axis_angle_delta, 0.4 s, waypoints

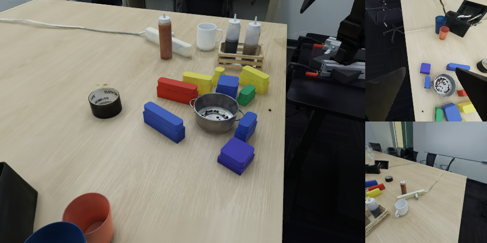R 484 76 324, 63 36 -68, 49 -87 0, 86. Camera 869 414 458, -36 -66 -66, -88 48 0

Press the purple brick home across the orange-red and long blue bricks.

position: 3.0 1.9 -0.6; rotation: -0.10 0.13 0.99 7.2
